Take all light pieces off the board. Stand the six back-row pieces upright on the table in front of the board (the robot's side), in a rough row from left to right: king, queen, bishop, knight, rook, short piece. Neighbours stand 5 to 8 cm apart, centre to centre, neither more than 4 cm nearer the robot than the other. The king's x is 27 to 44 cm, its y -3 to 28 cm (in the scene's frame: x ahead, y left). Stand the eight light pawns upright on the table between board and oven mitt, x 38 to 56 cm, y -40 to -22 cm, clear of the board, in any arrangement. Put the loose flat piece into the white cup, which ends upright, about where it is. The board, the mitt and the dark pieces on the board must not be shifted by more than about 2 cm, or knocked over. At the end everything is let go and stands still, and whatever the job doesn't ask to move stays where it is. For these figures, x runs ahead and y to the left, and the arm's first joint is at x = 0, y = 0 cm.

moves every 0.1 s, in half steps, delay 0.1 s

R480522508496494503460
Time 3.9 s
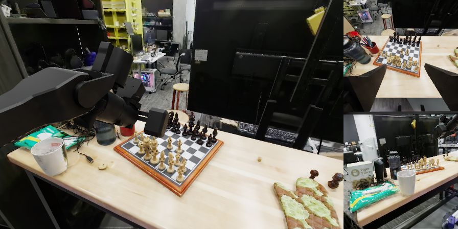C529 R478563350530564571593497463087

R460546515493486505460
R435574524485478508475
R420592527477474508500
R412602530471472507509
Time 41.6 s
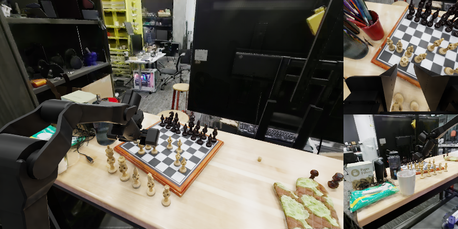C529 R467610386511582557598499482037

R505540525
R503524520
R501516514
R501506507500500500463
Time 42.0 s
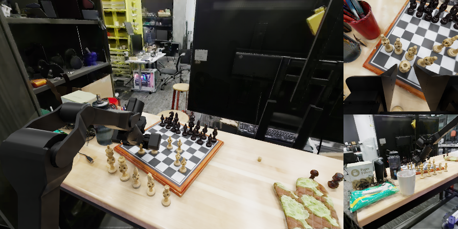C529 R468617390511582556598499481037

R501504503500500500463
R502500501500500500477
R502498501500500500481
R501488498500500500481
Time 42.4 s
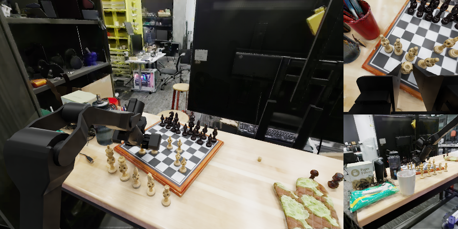C529 R468617390511582556598499482020

R502476496501500498481
R507466488
R511460483
R509476487
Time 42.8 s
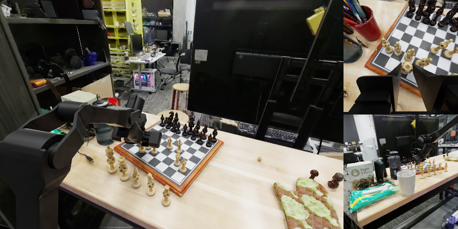C529 R470611388512582557598498481020

R502490496
hold
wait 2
R524502481499504502490
R547502459499508502490
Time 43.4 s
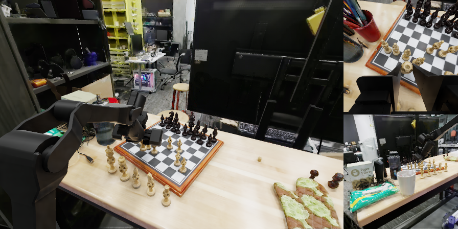C529 R471610387512582557598499481020

R579502429499514502490
R593502411500516500490
R595502399500518500490
R589504393498516499490
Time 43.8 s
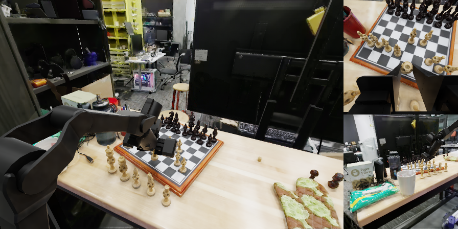C529 R488610370518582555595499470020

R580504388500516500490
R575506384500516500490
R565514378500518500490
R556522373498520499490
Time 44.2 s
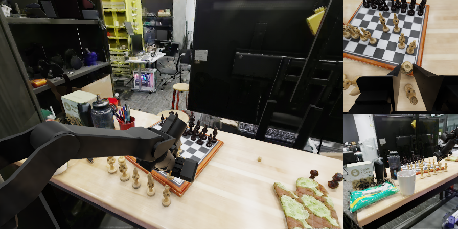C529 R503611347524582552591500459020

R541534388498520499490
R533538404500520500490
R518540444500510500490
R510540473
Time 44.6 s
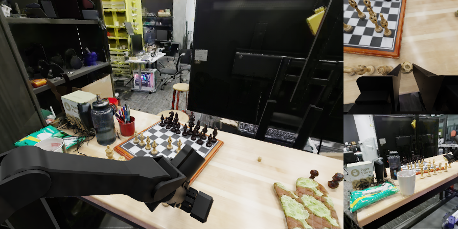C529 R510618328530582549586499448020

R503532495
R502524496
R500512500500502500518
R498504499500502500518
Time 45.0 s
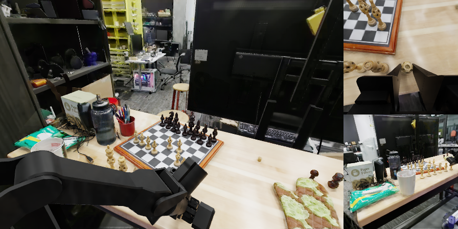C529 R510622328531581550586499449020

R497504496499500502517
hold
hold
hold
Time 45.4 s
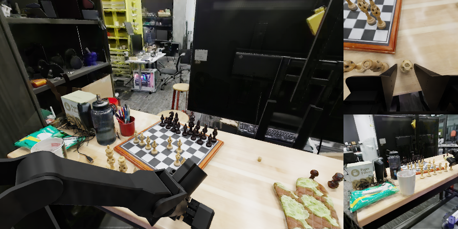C529 R510622328530582549586500449037

hold
R495478493
R487454486
R487438507
R489432533
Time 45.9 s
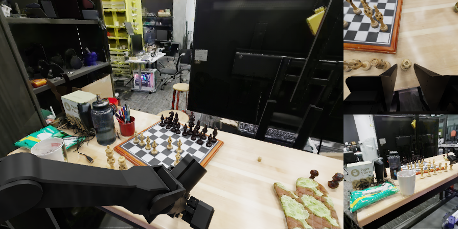C529 R509617327530582549586499449037

R495444574501504498494
R500458602502506501494
R503480617502508501500
R503492617502508501500
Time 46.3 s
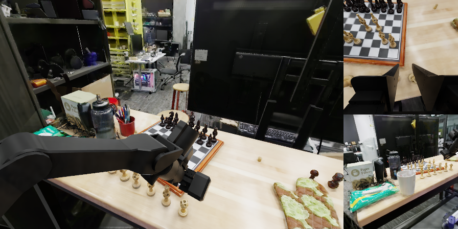C529 R508606346531581549585500447031

R501500596
R502498573
R500498538
R501500512
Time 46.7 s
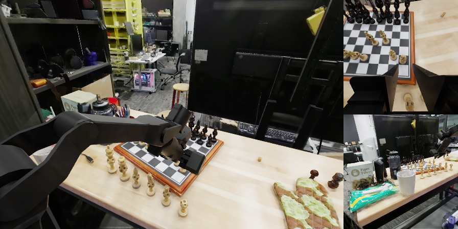C529 R508606361533581548583499445031

hold
hold
hold
hold
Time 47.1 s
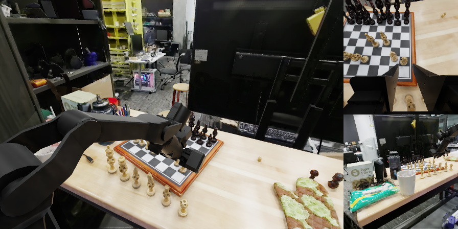C529 R509607361533582548583499444031

R508522511
R515542524
R517544527
R516536522
R512522516
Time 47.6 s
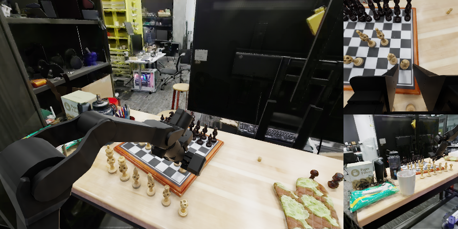C529 R511615365533582547583499444031

R508516511
R506506506498500499469
R504502502498500499469
R502498501500500500482
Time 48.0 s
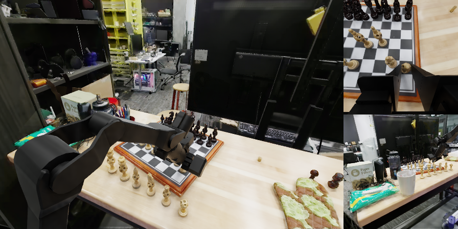C529 R512617366533582547583499444017

R499498502500500500484
R501488498500500500484
R505474498501500498484
R512464495
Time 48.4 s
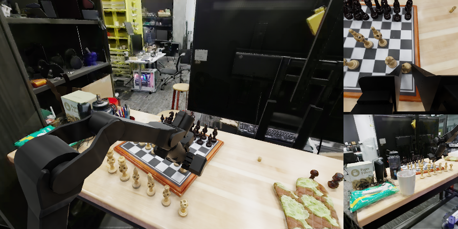C529 R513615366533582547583498444017

R518460492
R513474493
R504490497
hold
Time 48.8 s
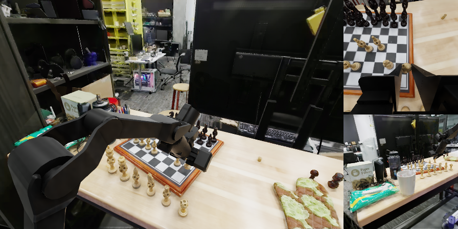C529 R515610365534582547583498444017

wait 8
R529504488499508502490
R559506475501516503490
R597506459502524501490
R618506449503530499490
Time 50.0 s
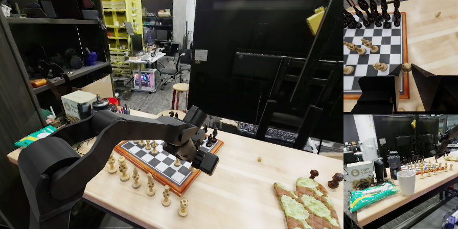C529 R525611361537582544578499437017

R629508444501532498490
R628510443500530500490
R628508443500528500490
R628508443501528498490
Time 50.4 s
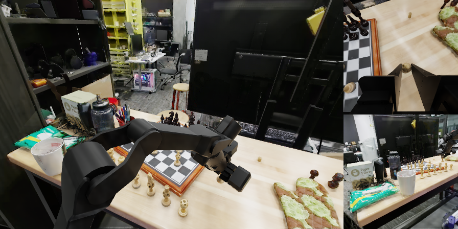C529 R548613351544582537565499424017

R613514449501524498490
R598518457501520498490
R559530475500510500490
R532534487
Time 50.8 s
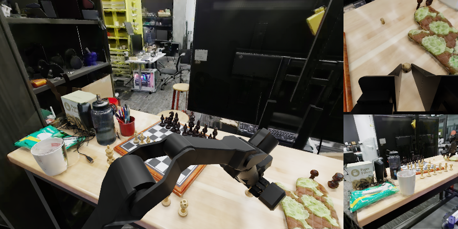C529 R570617340550582529551499414017

R509530500
R504522502
R500510500500502500516
R500502500500502500516
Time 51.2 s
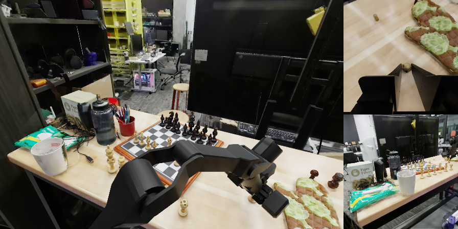C529 R571622341550581529551499414017

R499502497500500500515
hold
hold
hold
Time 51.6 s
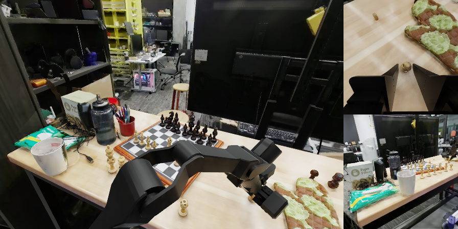C529 R571622340550582529551499414032

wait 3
R489470494
R477440488
R458426498500496500500
R446432508500494500500
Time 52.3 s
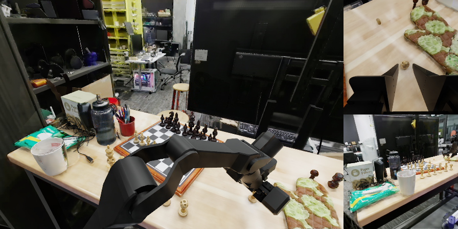C529 R567612339551581529551499414032

R412462533501484498500
R388486549504478497500
R372504561504474497500
R371504563504472497500
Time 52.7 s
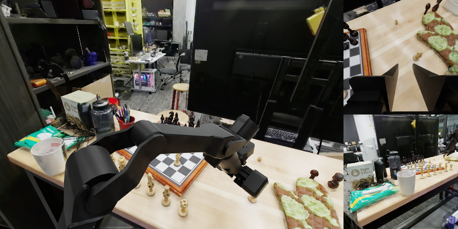C529 R547607348547580537563499422032

R370502562504470497500
R369502564505468496500
R368504561505468496500
R368502561504468497500
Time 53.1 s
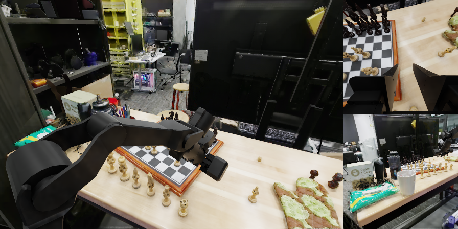C529 R521607360540577549578499437032

R390502550501472498500
R413500540501478498500
R457500520501488498500
R486502506
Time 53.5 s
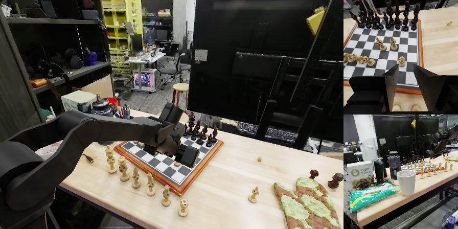C529 R503607369532576556587499451032

hold
hold
hold
R509522514
R515542526
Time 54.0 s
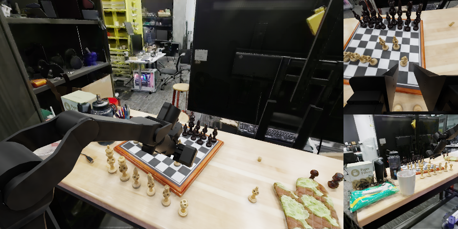C529 R504608369533576556587499450032

R518544530
R515534526
R512522520
R507516513
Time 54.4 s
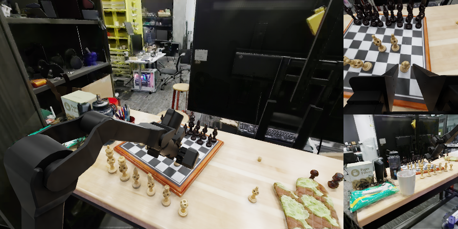C529 R507616374533576556587499450032

R503508506498500499468
R504502502498500499468
R502500501500500500482
R500500500500500500484
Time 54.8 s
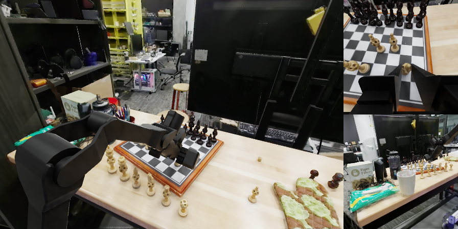C529 R507617375533577555587498450017

R503488499500500500484
R506478497500500500484
R511466497
R519460494
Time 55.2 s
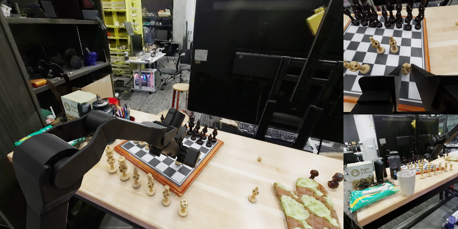C529 R508613375533577555587498450017

R514474496
R505490498
hold
hold
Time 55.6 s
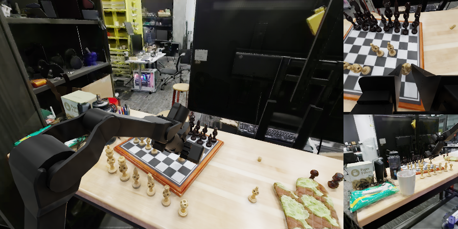C529 R510610374533576555587498450017

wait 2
R526504494500508500490
R555506486501514503490
R594506473502522501490
R615506466502526501490
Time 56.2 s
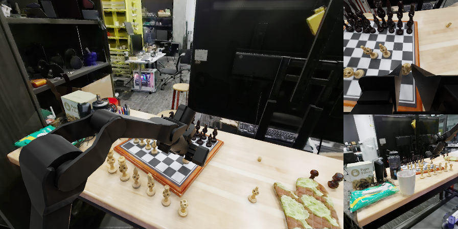C529 R518611372536577553584499445017

R626508463500528500490
R627508466500526500490
R625508465501526498490
R626506463501526498490
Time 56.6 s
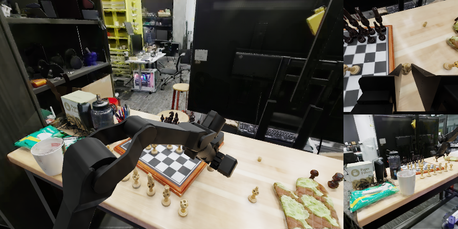C529 R545613364546576545571499429017

R606514470500520500490
R586524475500516500490
R548530487500508500490
R523532494
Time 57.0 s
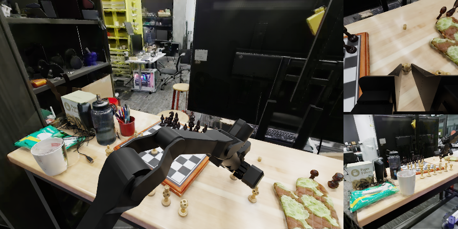C529 R561617359551577540562499422017

R506526501
R502520501
R501508498501500498516
R501502498500500500516
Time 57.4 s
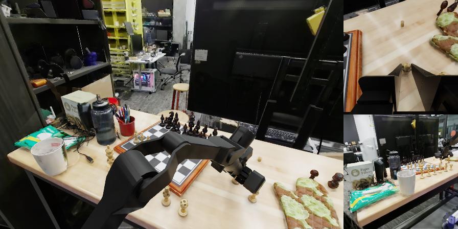C529 R563621359552576540562499421017

R500504500500500500515
R500502500
hold
hold
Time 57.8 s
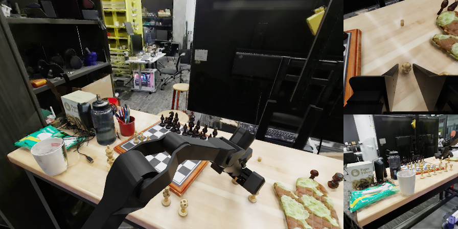C529 R563622359551576539562499421032

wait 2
R489474494
R478448486
R467428489499498502500
R460424499499496502500
